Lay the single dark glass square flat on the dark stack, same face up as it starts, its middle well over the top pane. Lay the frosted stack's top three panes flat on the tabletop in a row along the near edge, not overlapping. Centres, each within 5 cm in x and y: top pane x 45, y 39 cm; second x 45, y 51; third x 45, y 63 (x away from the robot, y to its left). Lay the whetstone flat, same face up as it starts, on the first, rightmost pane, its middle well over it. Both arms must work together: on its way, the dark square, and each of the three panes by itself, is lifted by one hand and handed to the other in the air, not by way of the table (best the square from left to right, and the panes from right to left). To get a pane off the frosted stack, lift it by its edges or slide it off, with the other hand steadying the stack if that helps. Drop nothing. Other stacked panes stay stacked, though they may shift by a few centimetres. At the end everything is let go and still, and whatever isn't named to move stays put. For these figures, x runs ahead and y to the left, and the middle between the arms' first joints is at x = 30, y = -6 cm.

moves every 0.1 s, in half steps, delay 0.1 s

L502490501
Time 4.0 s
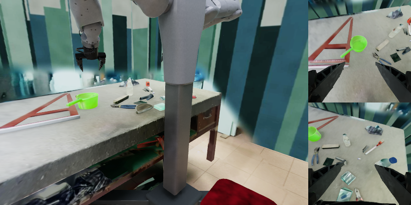C519 R519533591451582529549498587082e621450552 L416537485474584548587499549083e450448386

L502478501
L517490519497502501500
L536508537496504503500
L567534563489520504500
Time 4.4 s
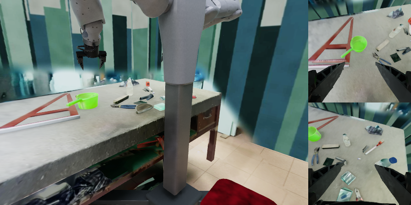C519 R519533591451582529549498587082e621450552 L418536487473585546587501549083e448451387

L581554572478532505500
L590562585474544503500
L587564588473548505500
L585566587471552504500
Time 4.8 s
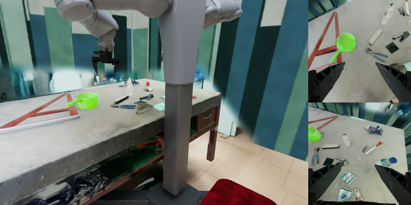C519 R519533591451582529549498587082e621450552 L433547499479591536596513525083e437470402

L589568587471556501500
L576568583467560504500e438448696
L570570580467564504500e461432716
L562570578471562506500
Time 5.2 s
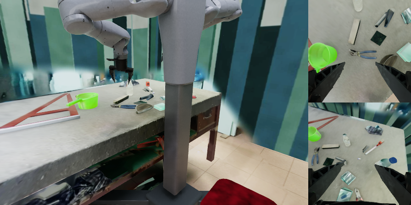C519 R519533591451582529549498587082e621450552 L452562515492597521598512483083e428476434

L561570576472558502500
L570576571475552497500e554484674
L563578572479546497500e577486665
L549572559487532498500
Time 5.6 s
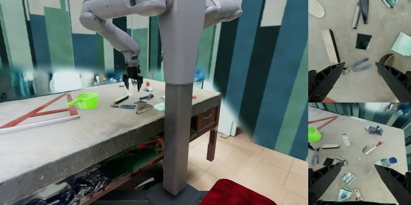C519 R519533591451582529549498587082e621450552 L465575528499600506585504448083e431470468

L537568548495518502500
L523556522497506501500
L511542505e531506532
L501522498e517492521
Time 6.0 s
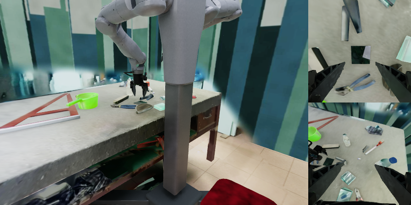C519 R519533591451582529549498587082e621450552 L474588538500600500576500435083e444474486

L493504501
L495500502
hold
hold
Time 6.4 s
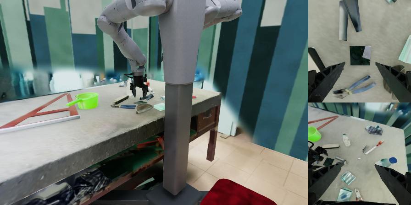C519 R519533591451582529549498587082e621450552 L474591538500600500576500435083e446474488

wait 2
L496510498
L495522496500502500500
L499530493
L501532494
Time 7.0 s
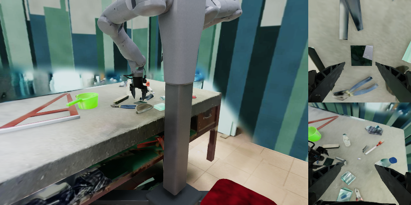C519 R519533591451582529549498587082e621450552 L473594538500600501576501435083e447475489

L502520496e512502512
L502508496e508494511
hold
hold
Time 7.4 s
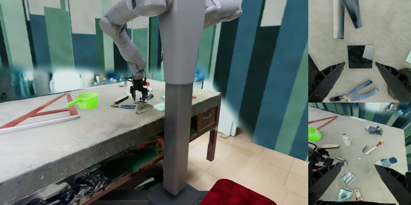C519 R519533591451582529549498587082e621450552 L473597537500600500576500435083e448476490

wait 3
L500504500
L501506498
L501504498
L503506499
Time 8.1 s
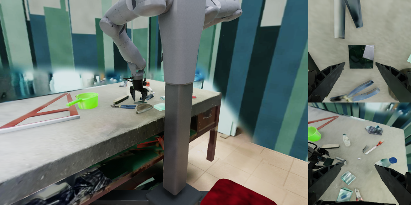C519 R519533591451582529549498587082e621450552 L473598537500600500576500435083e449476490

L503508499
L504506497e510492511
L501506498e512492512
L496504503
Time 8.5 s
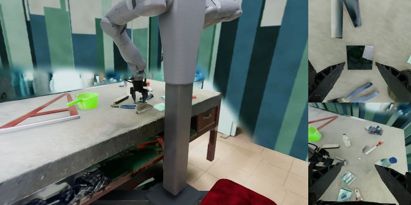C519 R519533591451582529549498587082e621450552 L473599537501600500576500435083e449476491

L499504502
L501506498
L500500500
hold
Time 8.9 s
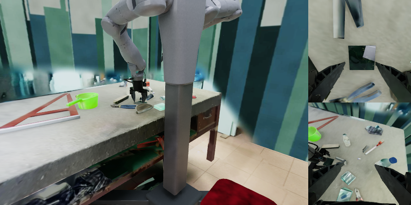C519 R519533591451582529549498587082e621450552 L472599538499600501576501435082e450476492

hold
hold
L501502498500500500473
L500502500500500500473
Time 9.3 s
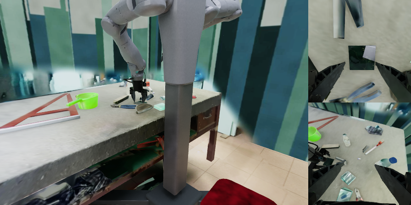C519 R519533591451582529549498587082e621450552 L472599538500600500576501435077e450475492

L501500498500500500485
L501500498500500500488
L501500498500500500488
L500500500500500500488
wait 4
R495506487 L500488500
R492510474 L502476501
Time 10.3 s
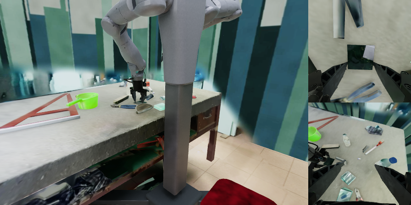C519 R519533591451582529549498587082e621450552 L472599538499600501576501435069e450475492

R483522448499484497500 L514448504508498502490
R479530432499470493500 L529426505517496501490
R480532431499452488500 L558412503537492502490
R480530435501438489500 L574408507554490503490e448480446
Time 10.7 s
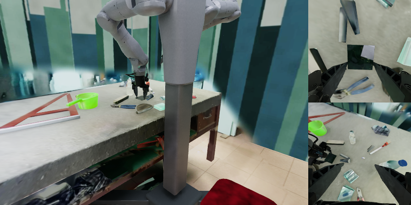C519 R516537581449583523535496594082e619452554 L477588538497599510577509437069e445470488

R485528448503436495500 L589422500543492498490e473494469
R486528451502436496500 L584438500526496497490
R488528456504436502500 L558464508512500497490
R485528457504436506500 L542482505
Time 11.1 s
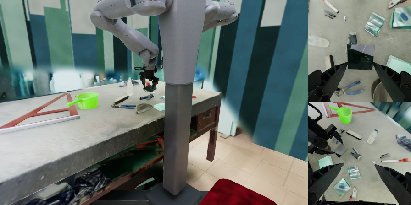C519 R512543569447585499486492599082e617456558 L491574539495593535580525446069e440468483

R490534460503438508500 L519492507
R488536459503438512500 L509496504
R490544460503438517500
R491550458502438519500
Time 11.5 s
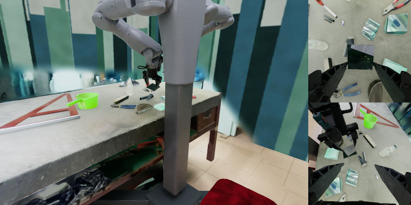C519 R510549561446581477443485581082e613463561 L495573540496593536580524445069e441469484

R490560460501452516500
R485566462501464516500
R485552466500482509500
R487534472
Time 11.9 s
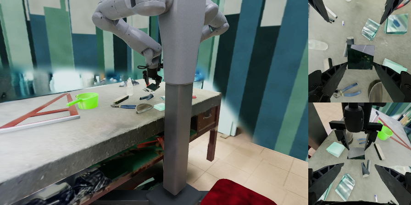C519 R508559555446575462423475559082e607471564 L495573540496593536580524445069e441469484

R493514483
R499506493
hold
hold
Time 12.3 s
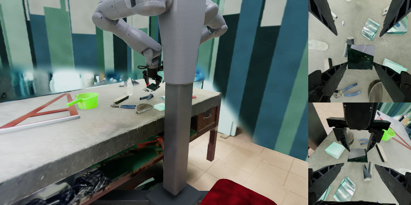C519 R506563551446575461422475558082e605474565 L495573540496593536580524445069e441469484

R495512491
R492522485
R487530476
R485534475
R486526478
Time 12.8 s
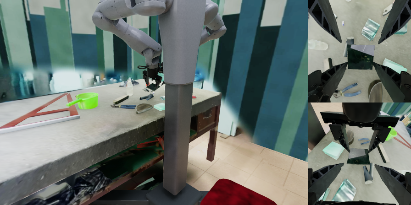C519 R504567549446575461422474558082e604477566 L495573540496593536580524445069e441469484

R489518486
R494510495
R499504497
R500502500498500499474
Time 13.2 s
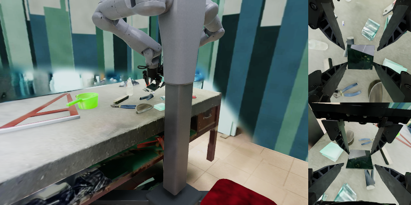C519 R503570546446575461422475558082e602480566 L495573540496593536580524445069e441469484

R500502500498500499474
R500500500500500500485
R501500498500500500488
R501500498500500500488
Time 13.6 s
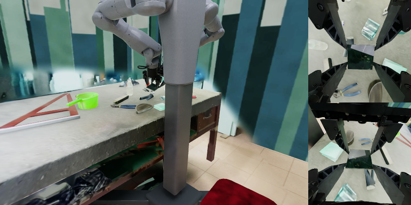C519 R502570546447575461422475558068e601480566 L495573540496593536580524445069e441469484

R501500498500500500488
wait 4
L500500500500500500514
L500500500500500500514
L500500500500500500510
hold
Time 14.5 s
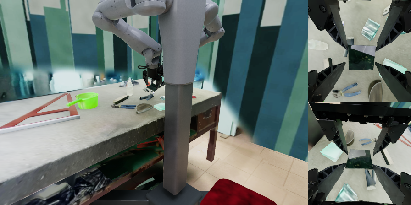C519 R503570546447575460422475558068e602480566 L495573540496593536580524445081e441469484

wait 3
L499500497
hold
R510496511 L485496480
R520494523 L471492464
R558504532496508500490 L444488440502492496500
R588514533491518500490 L427482425505486494500
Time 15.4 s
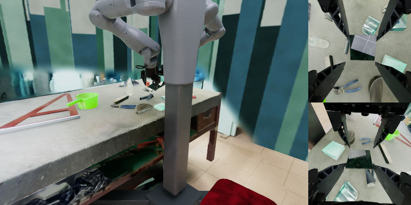C519 R506570548446574460423475558068e604478565 L491571535497593537581525446081e437467479

R621534529479534499490 L412482414506480492500
R631542522471544501490 L411480411508478488500
R640554518466544497490 L408480410509474486500e458476332
R636556512463542498490 L406480409510470485500e477480316
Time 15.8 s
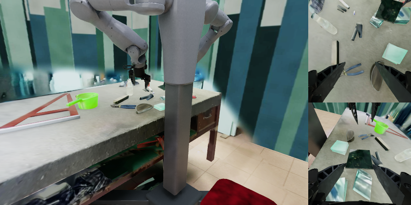C519 R523573554435566463438481576068e611470562 L477568521498591542587522456081e427461459

R619562510471532500490 L406482409510468483500
R607570504480520499490 L405480411512470484500
R561562498489510499490 L404480412512470484500
R528556493495502496490 L403478414510470483500
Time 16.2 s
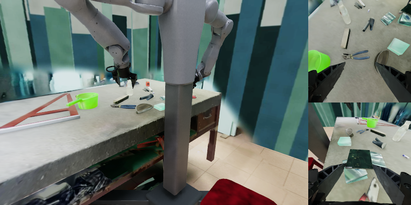C519 R547584557425557466458498591068e612474560 L459564504500587549596515474081e427456422

R501532494 L402478418512470484500
R500518496 L400478421511470485500
R499508497 L407480429510474487500e616556409
R500502496 L414482435508482493500e570514456
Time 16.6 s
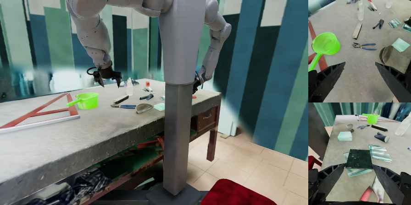C519 R550592557426558466458500591068e610480560 L438559484502583555600502493081e453468383

R500500496 L443494447502490496500
L464498463
L485498484
L494500495
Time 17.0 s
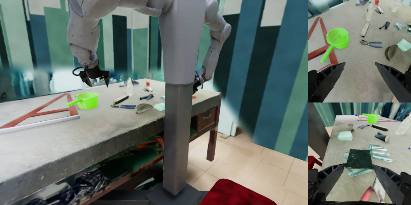C519 R550592556426558466458500591068e609480560 L428557475500582557600500499081e461470378

hold
hold
R498500499500500500515
R498500499500500500515
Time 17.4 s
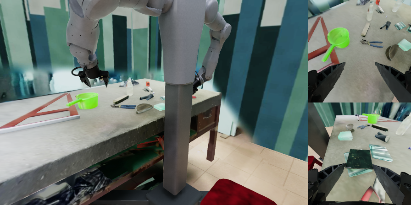C519 R550592556426558466458500591070e609480560 L427557475500582557600500500081e461470378

R500500500500500500511
hold
hold
hold
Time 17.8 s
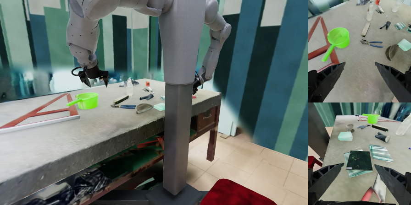C519 R550592556426557466458500591081e610480560 L427557475500582557600500500081e461470378

hold
R500498500
R502496501
R499474497
R496454494
R473434478493514481500
R449422463485526462500
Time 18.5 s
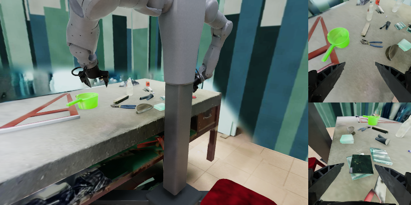C519 R550587554427560467461504592081e612474560 L427557475500582557600500499081e461470378

R434418449481532456470
R435430451483538452470
R432444448487542454482
R430456447488542455500
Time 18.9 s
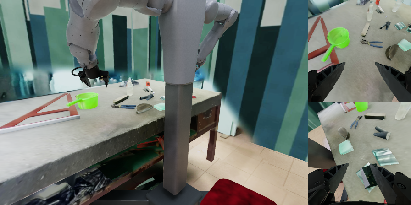C519 R539575545445580476493525597054e616460559 L427557475500582557600500500081e461470378

R428466441489544457500
R423474439494544462500
R419488433497544463500
R414498430498548462500
